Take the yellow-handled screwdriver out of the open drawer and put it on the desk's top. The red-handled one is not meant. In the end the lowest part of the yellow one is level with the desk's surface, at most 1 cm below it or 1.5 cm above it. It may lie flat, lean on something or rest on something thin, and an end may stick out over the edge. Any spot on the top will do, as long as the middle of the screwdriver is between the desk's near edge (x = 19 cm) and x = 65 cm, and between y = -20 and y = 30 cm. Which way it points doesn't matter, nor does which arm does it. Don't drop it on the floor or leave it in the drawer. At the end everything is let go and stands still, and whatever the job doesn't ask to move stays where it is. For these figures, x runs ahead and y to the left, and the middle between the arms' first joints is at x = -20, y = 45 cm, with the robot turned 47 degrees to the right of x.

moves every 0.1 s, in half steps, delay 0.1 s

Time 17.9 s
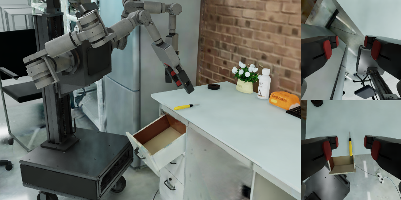C520 R547638687548586519538500407106e442563625 L535654782500600497466497406106e470536766

hold
hold
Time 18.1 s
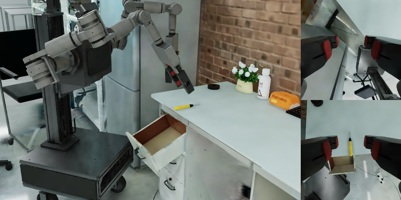C520 R547638687548586519538500407106e442563625 L535654782500600497466497406106e470536766

hold
hold
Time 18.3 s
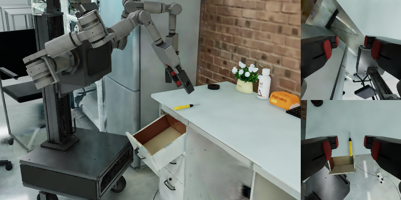C520 R547638687548586519538500407106e442563625 L535654782500600497466497406106e470536766

hold
hold
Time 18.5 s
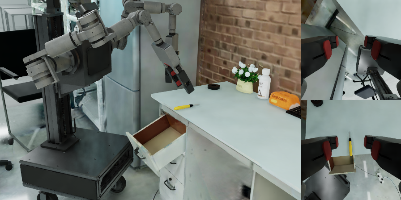C520 R547638687548586519538500407106e442563625 L535654782500600497466497406106e470536766

hold
hold
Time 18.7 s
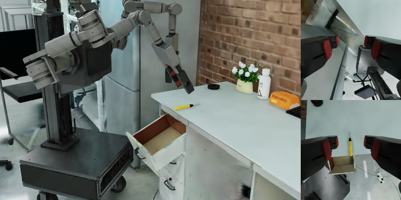C520 R547638687548586519538500407106e442563625 L535654782500600497466497406106e470536766

done
